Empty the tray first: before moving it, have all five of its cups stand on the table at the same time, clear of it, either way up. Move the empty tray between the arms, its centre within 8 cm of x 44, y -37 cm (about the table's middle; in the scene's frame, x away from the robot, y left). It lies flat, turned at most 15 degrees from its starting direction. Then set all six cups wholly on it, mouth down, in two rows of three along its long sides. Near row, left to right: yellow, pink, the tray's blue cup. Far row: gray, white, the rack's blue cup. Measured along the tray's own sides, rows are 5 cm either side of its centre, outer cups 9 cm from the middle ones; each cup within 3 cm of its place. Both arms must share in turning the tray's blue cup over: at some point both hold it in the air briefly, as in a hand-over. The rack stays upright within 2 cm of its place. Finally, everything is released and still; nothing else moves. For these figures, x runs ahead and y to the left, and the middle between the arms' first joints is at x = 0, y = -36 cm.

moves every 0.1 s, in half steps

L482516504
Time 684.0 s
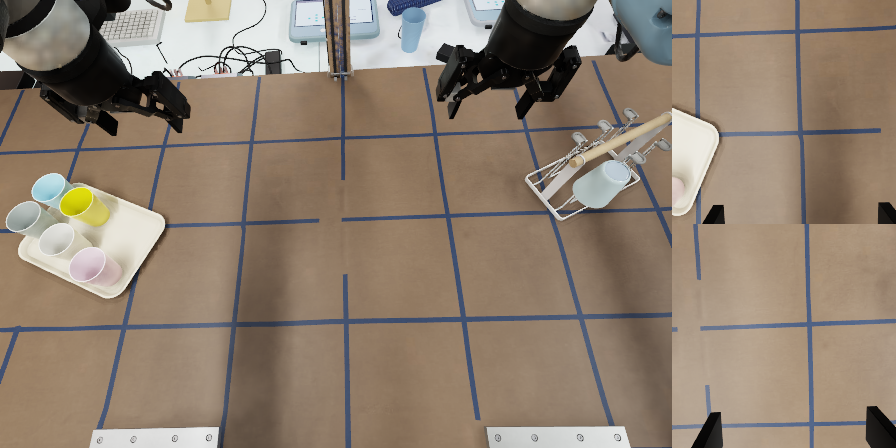C566 R541604333494600504600506500089 L425601332499598518600501501088

L430558512495498502500
L354620513491496504500
L273686503484492505500
L300666498486494504500
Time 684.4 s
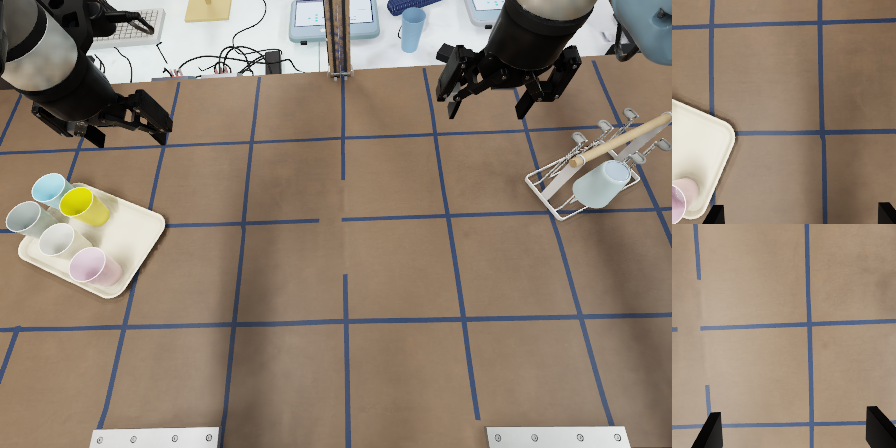C566 R541604333494600504600506500089 L411613333498599515600502503088

L255706469483492502500
L316656465488494500500
L281692430485492499500
L336646438489494499500
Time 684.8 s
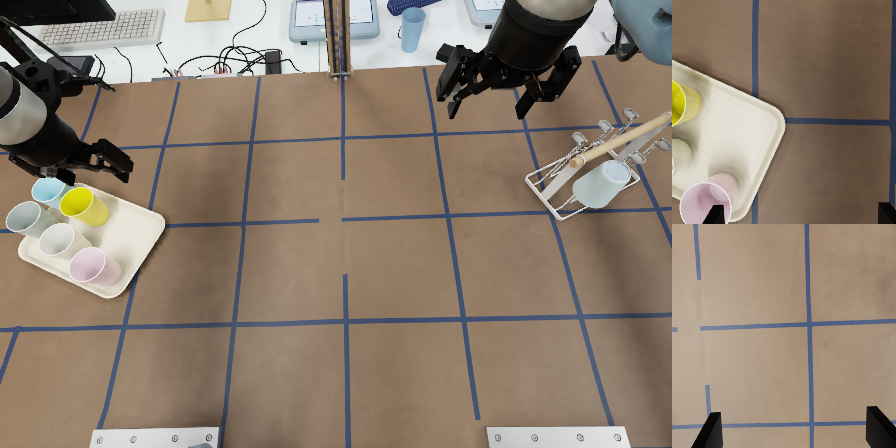C566 R541604333494600504600506500089 L385635329497600509600503506088

L312676402486492497500
L362634420490494497500
L350652391487494495500
L363648379488494493500
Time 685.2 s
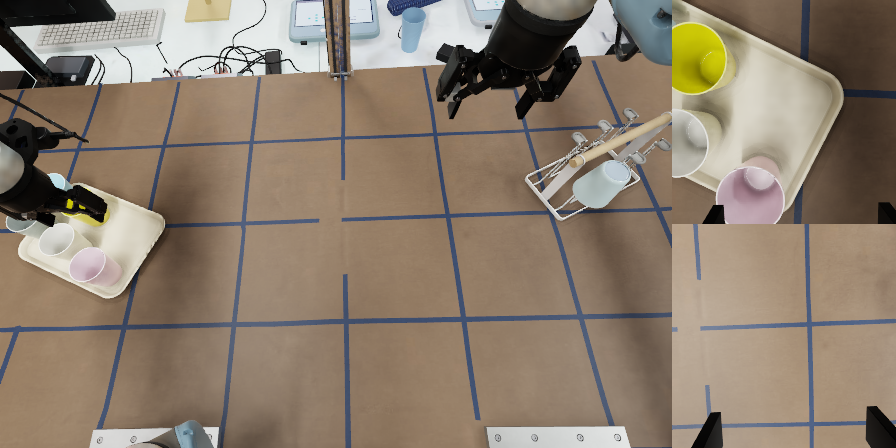C566 R541604333494600504600506500089 L366653319498600504600502508088

L384630387489494494500
L419594415493496496500
L453558445
L475532470
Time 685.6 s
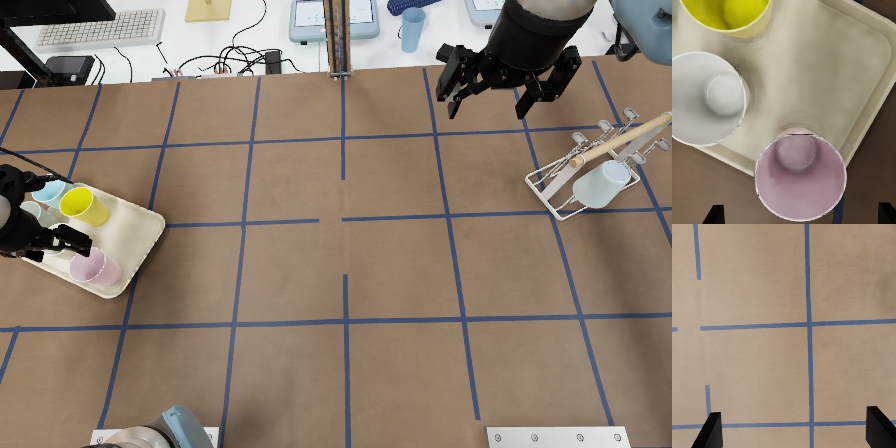C566 R541604333494600504600506500089 L355666308500600500599500510088

L488516484
L493508492
L496504495
hold
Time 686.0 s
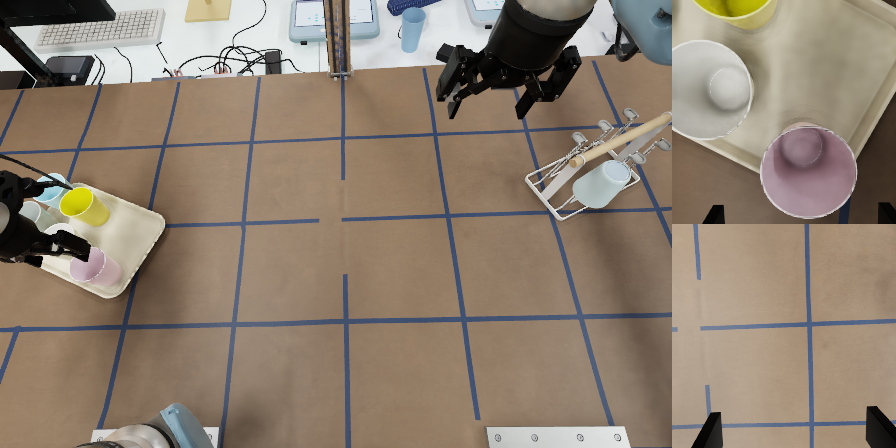C566 R541604333494600504600506500089 L354667306500600500599500510088

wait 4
R498500504
R490502510504500502500
R478504524507500504500
R460506540512500507500
R441510554518502510500
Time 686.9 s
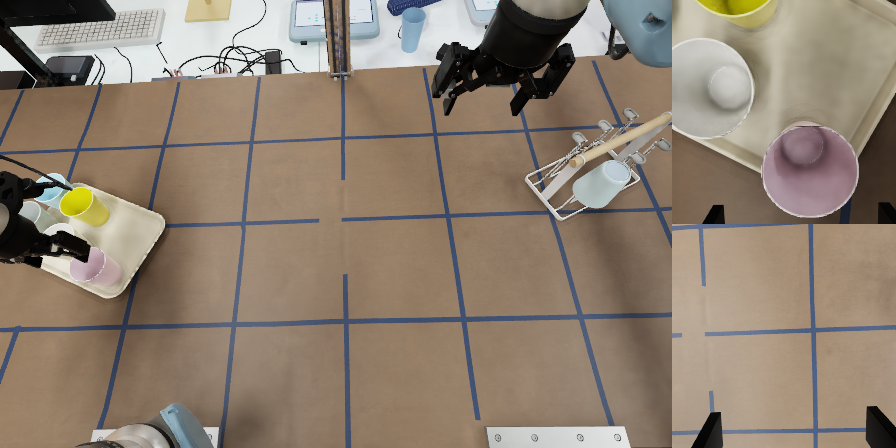C566 R539604336493600507600507500089 L353667306500600500599500510088

R421512569522502514500
R403514581527502517500
R384512591531500522500
R365510597534500525500
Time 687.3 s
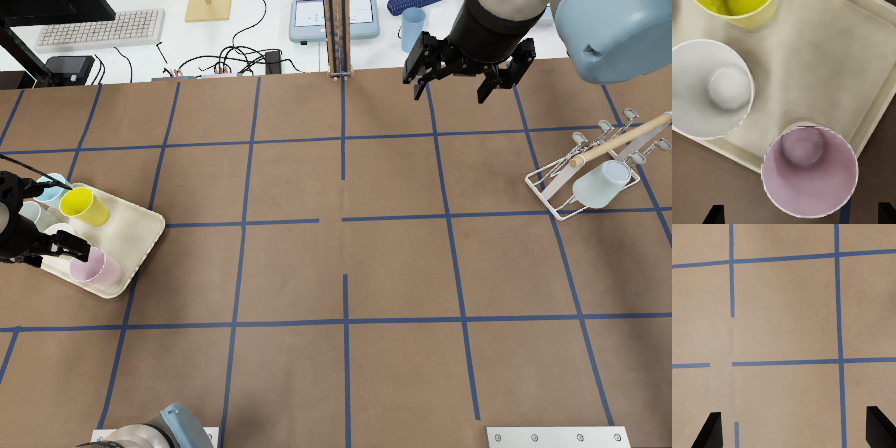C566 R528605345487598517599514501089 L353667306500600500599500510088

R348508599537498529500
R331504597539496533500
R316498591542494536500
R301492580542492539500
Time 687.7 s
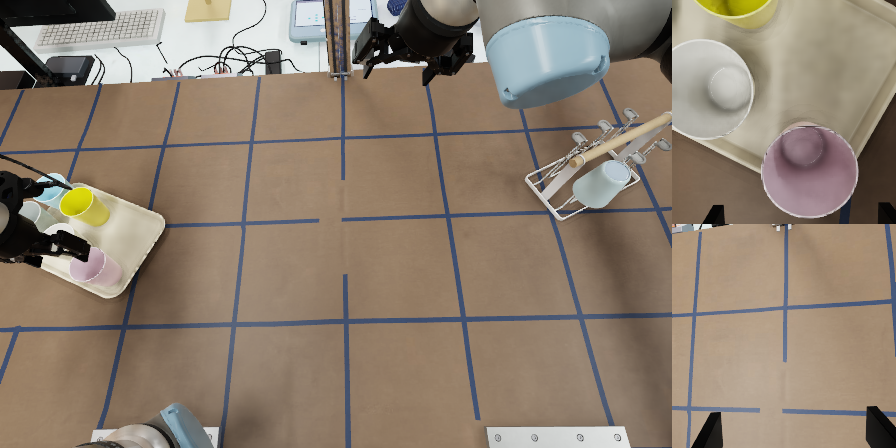C566 R509606357474591533596526505089 L353667306500600500599500510088

R290486567542490544500
R281480551540488547500
R274474534539486549500
R270470511538482551500
